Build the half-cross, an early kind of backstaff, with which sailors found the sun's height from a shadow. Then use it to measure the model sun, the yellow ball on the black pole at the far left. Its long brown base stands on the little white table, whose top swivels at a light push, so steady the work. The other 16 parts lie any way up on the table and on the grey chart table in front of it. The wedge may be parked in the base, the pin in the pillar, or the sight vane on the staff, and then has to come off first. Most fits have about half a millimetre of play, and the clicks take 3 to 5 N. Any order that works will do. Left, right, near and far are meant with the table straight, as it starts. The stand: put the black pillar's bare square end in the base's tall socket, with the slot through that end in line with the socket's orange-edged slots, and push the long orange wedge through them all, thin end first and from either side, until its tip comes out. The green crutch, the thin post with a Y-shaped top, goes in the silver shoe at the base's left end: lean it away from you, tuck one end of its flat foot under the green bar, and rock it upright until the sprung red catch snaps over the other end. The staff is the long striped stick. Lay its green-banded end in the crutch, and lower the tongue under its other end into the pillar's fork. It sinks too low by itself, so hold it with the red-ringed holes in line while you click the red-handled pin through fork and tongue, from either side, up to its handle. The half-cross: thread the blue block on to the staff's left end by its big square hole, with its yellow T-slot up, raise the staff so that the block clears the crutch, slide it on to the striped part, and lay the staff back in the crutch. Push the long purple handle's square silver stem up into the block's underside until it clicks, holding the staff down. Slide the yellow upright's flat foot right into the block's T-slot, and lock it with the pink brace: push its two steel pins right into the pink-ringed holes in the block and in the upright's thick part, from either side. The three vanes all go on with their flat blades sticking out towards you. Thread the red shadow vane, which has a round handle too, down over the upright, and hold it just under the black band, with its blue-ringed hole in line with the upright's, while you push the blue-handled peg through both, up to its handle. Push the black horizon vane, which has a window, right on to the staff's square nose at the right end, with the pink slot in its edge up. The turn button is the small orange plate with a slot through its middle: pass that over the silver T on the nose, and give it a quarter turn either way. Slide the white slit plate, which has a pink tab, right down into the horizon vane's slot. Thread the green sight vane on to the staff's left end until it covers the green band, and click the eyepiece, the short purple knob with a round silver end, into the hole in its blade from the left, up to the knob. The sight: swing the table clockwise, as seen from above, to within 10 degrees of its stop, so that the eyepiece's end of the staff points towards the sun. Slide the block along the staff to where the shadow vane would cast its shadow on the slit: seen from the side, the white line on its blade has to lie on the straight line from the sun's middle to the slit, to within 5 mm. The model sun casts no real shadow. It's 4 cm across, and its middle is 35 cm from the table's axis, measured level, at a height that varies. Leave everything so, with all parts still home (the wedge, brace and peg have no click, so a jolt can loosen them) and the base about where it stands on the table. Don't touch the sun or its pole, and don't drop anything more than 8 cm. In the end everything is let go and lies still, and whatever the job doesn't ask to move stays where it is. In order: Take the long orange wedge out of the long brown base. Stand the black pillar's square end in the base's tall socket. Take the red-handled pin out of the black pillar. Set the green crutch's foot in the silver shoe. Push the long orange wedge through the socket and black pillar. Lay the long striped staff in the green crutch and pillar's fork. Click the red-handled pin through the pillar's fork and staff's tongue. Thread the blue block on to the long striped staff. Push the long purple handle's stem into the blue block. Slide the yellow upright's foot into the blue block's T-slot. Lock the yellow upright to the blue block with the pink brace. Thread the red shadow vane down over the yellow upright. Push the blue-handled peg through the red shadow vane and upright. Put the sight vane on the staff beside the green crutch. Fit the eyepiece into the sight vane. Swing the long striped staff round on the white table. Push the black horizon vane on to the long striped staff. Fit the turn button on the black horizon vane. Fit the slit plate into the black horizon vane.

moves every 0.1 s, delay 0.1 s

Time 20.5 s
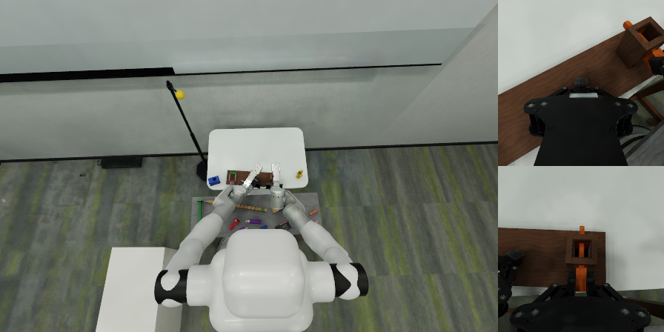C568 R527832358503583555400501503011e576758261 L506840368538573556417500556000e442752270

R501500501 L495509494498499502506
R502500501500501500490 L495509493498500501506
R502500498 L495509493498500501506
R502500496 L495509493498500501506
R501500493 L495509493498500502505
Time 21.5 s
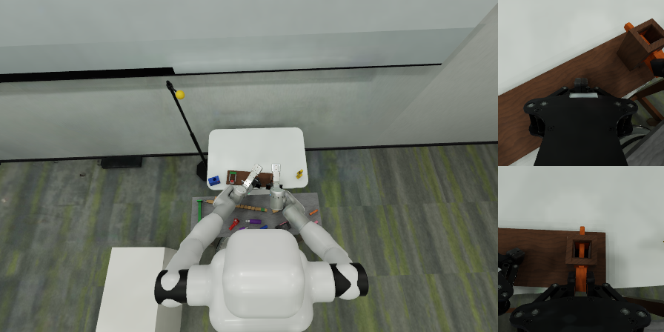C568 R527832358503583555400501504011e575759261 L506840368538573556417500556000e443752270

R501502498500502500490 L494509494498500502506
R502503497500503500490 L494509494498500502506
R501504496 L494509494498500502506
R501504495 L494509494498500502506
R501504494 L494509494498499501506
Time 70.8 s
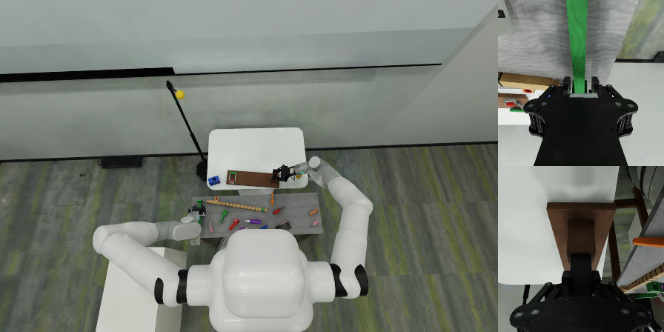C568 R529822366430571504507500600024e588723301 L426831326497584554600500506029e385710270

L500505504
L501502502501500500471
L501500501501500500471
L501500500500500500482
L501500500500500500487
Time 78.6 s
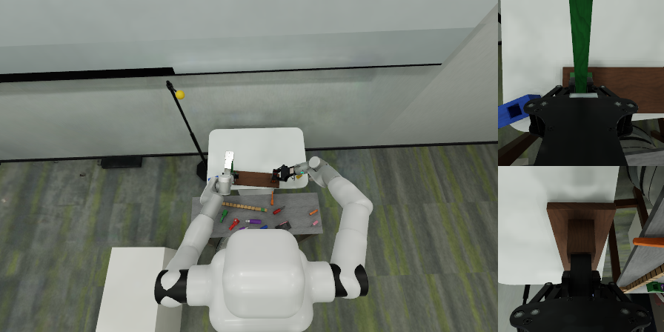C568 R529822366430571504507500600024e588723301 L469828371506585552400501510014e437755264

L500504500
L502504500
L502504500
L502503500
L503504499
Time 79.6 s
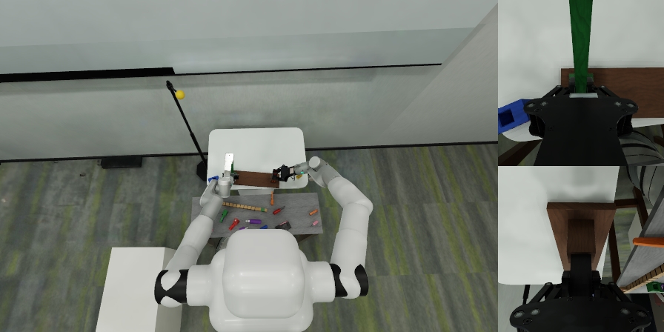C568 R529822366430571504507500600024e588723301 L469832373507579561400501510014e436755262

L500504496518501499490
L500504494518500498490
L499504494518500499490
L500505493516500499490
L500506493513500499490
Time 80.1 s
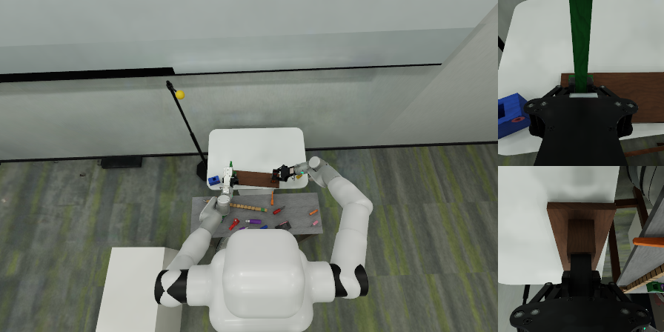C568 R529822366430571504507500600024e588723301 L469833372509555583401500510014e434757253

L500505495507500500490
L500507495503500500490
L500509494502500500490
L500509494
L500508494
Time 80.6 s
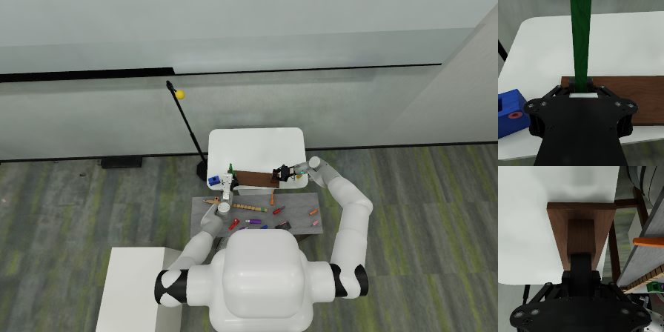C568 R529822366430571504507500600024e588723301 L470833371509545589400500510014e435758253

L500507495
L499507495
L499507495
L499507495
L499507495
L499507495
L499507495
L499508495499501501490
L499509495
L499510494500500500490
L500510494
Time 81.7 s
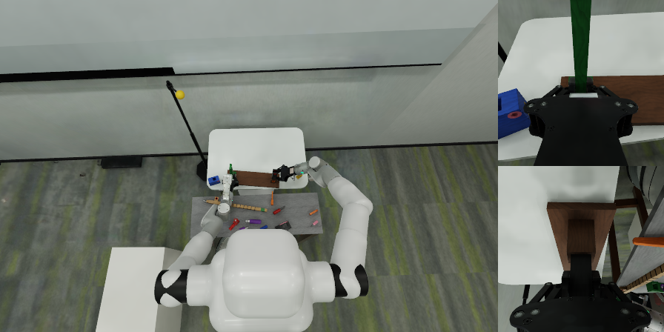C568 R529822365430571504507500600024e588723301 L469833372509543590401500510014e436758253

L500500500500500500490
hold
hold
hold
hold
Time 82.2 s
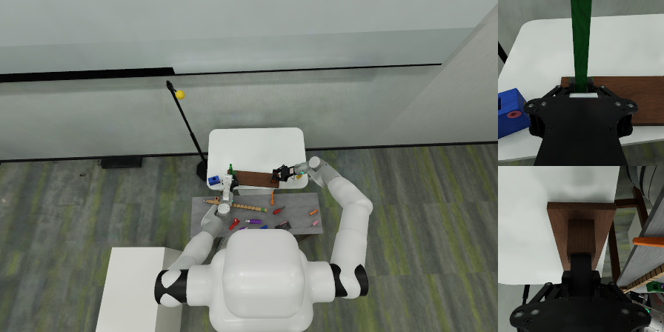C568 R528822365430571504507500600024e588723301 L469833372509543590401500510014e436758253

L500501499500500500515
L500501499500500500515
L500501499500500500513
hold
hold
hold
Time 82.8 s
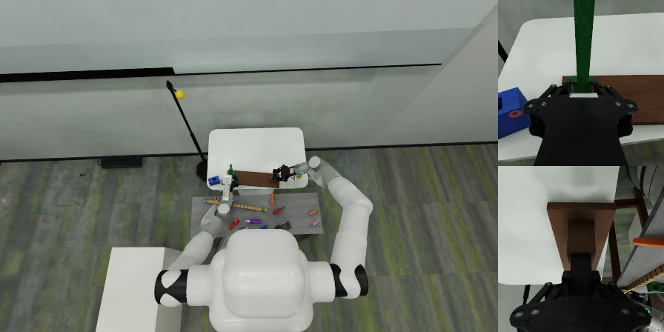C568 R529822366430571504507500600024e588723301 L469834371509543590401500510028e436758253

hold
R500500500500500501514
R500500500500500501514
R499500499500500500512
R495498499
R496497500
R497497502
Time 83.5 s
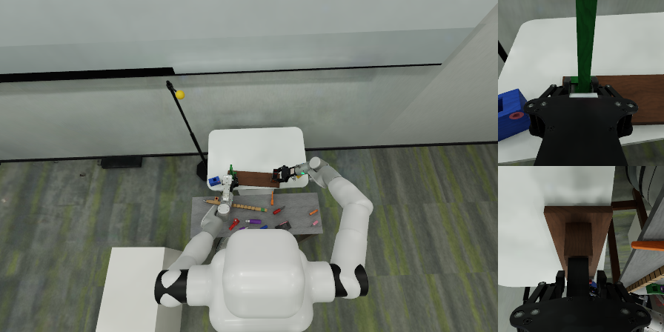C568 R530822365430571504507501600036e589723301 L469834371509543590401500510028e435758252

R497497501
R507487500 L499493487
R517477500 L497487473
R518479503 L498491475
R510480501500507499500 L507492480495506501500
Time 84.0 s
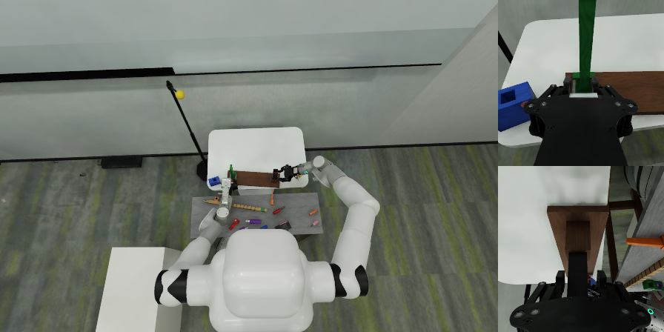C568 R535817365430572505507500600036e596719299 L468831364509544590401500510028e431758246

R504478497498514499500 L514490482491512503500
R503475493498516499500 L524489486491515504478
R501477491499516499500 L534491492491514504478
R497483493500510501500 L527492498495509502487
R496487491499509501489 L526494503496508501500
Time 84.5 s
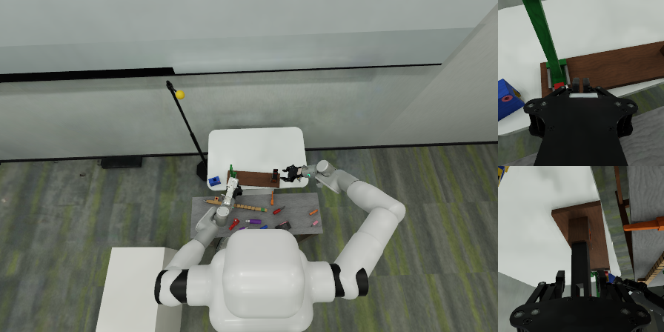C568 R538810362436575519532503595036e609710292 L480827358524557578405497530002e425757244

R496489490499512500489 L531501501493510503500
R493488488499511500492 L533498504494510502500
R493490485498512500500 L531502507493511503500
R491492482498514500500 L532508508491512504500
R491494483499510500500 L525504510494509503500
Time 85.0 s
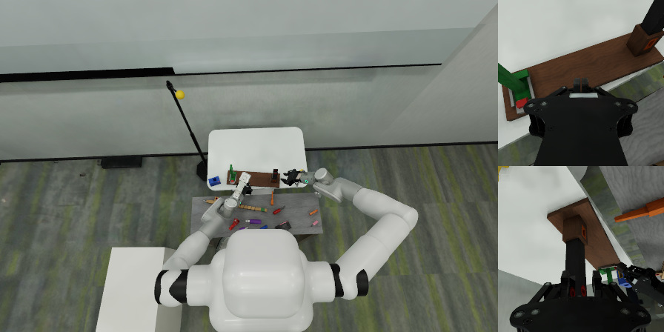C568 R538807357445577532554504584026e616708286 L496830358534569563413499548002e428756253

R490496480498511500500 L515504509496507502500
R489497478498516500500 L510509508495507502500
R485500471497517500500 L506505507497504502500
R484502469497517499500 L501500505
R483504470497517499500
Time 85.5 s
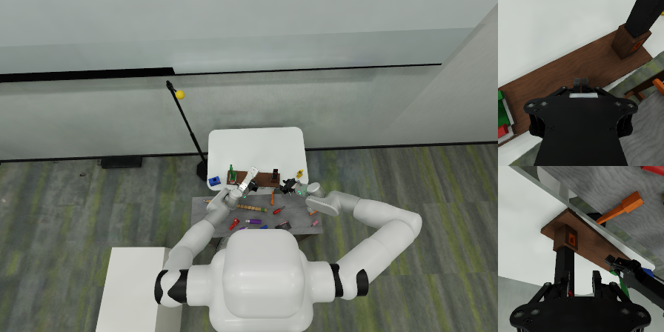C568 R535807346459580544576503565026e618711282 L501832361538574556417500556002e432755262

R480506470497516500500
R479509472497516501500
R480511473496517501500
R481514475496517500500
R480515477497517500500
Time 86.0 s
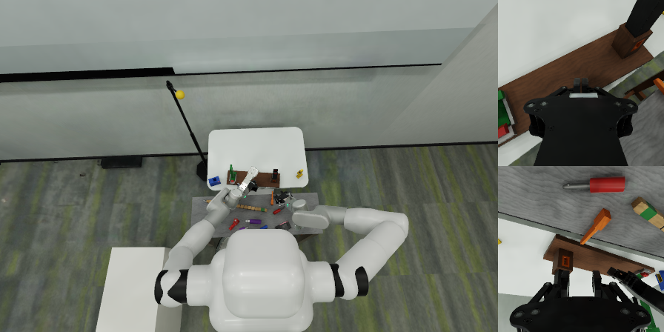C568 R530813335478583551593503536026e613720282 L501832361537574556417500556002e432755262

R482517480497517500500
R485518484497516500500
R488512490498510500500
R490510493498508501500
R494510497498509500500
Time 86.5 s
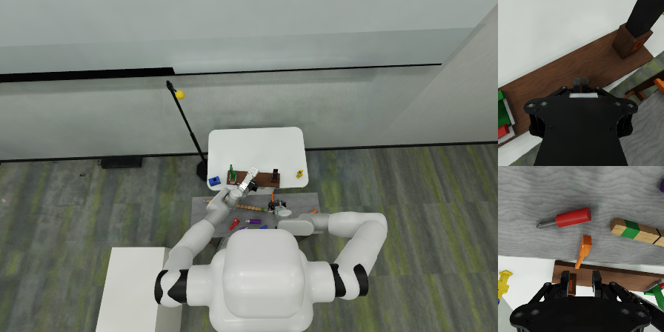C568 R526820328492585552599501513026e604731284 L501832361537574556417499556002e432755262

R494510497498509500500
R493507498499507501500
R494505498499505501500
R495505499499505500500
R495505501499506500500
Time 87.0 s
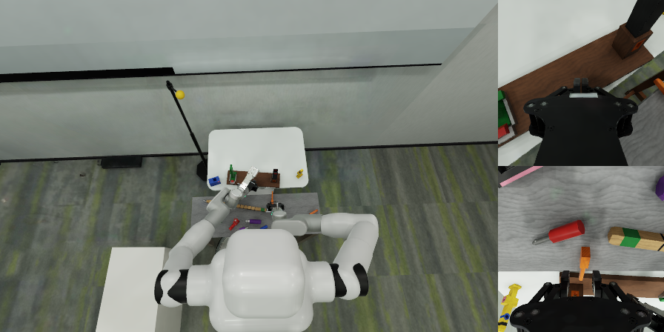C568 R526824328499586551600500501026e599736284 L501832361537574556417499556002e432755262

R495506501499506501500
R496504501500504501500
R497502500
R496499500
R496499500
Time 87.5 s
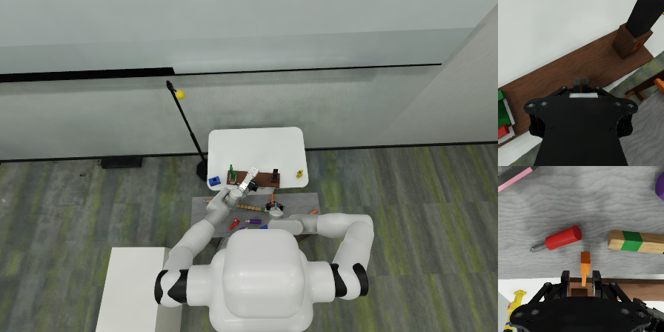C568 R525827328502587550600500496026e596738284 L501832361537574556417499556002e432754263

R496498500
R497498500
R497498500
R497498500
R497498500
R497498500
R498499500
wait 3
R497508503499502500500 L505506506
R497514506498503500500 L509511511499501501500
R498512506 L508509508
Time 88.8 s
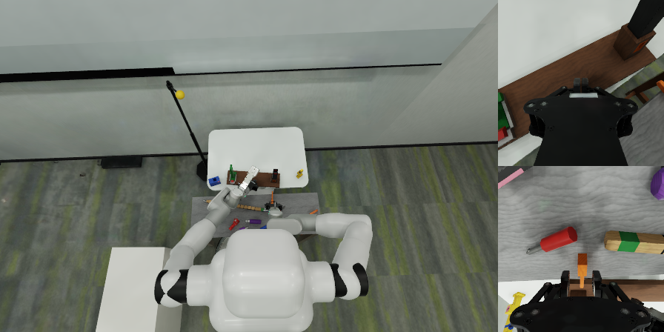C568 R524829329503587549600500494026e594739284 L503835363537574555417499556002e434754264

R500510505 L505507507
R500511505 L504509506
R501508503 L504506504
R501507503 L502506503
R501507503 L503506503
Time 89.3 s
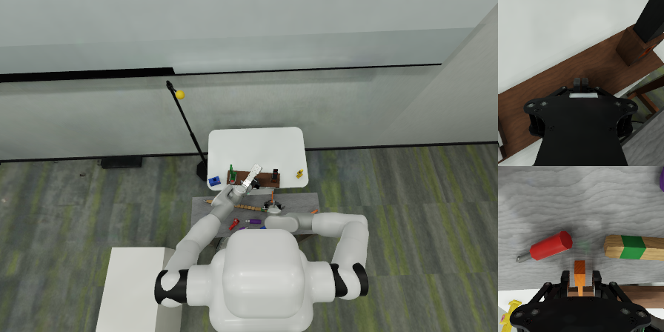C568 R524833331503587549600501493026e592740285 L504838366537575555417499556002e439753269

R501505502 L503504502
R501502500e499497505 L501504500
Re499496506 L500506498
R500499502 L499507497
R499499502 L500506498e498498505
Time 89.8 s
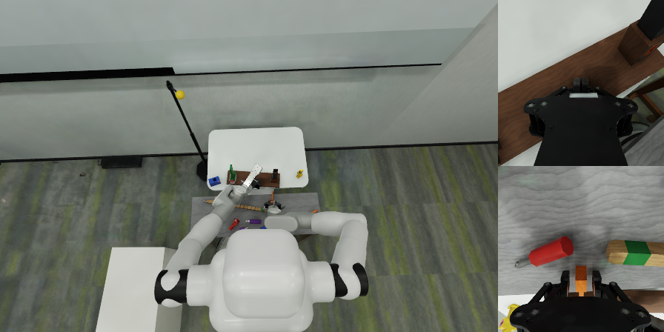C568 R524834331503587548600500493026e591740285 L505840367537574556417499556002e441752270

R500500501500500500474 L499506497e498498504
R501500501500500500474 L497506496
R501500501500500500485 L495506496
R501500501500500500489 L495506496
R501500502501500500489 L496505496
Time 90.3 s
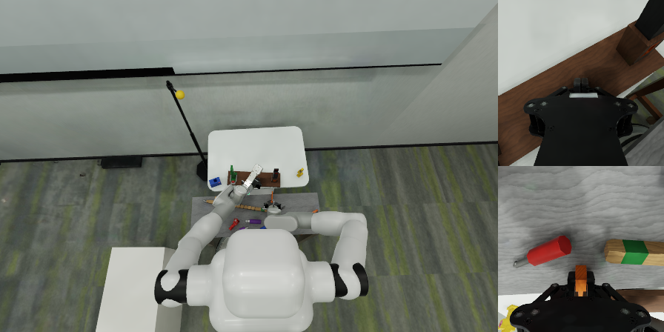C568 R524834331503588548600500493011e591740286 L506840367538574556418499557002e441752271

R501500502501499500489 L496505496
L495506496
R502500500 L496506496
L496506496
L496505496
R502500501 L496505496
R502500501 L496506496
R502500501 L496506496
L496506496
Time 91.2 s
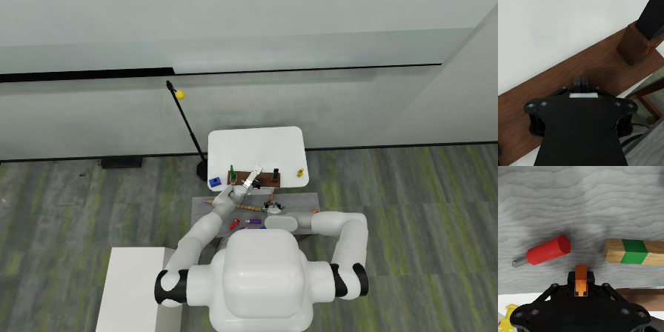C568 R524834331502587549600501494011e591739286 L506840367538574556418499557002e441752271

L496505496
L496505496
L496507496
L496508496
L495508495
L494509494498499501505
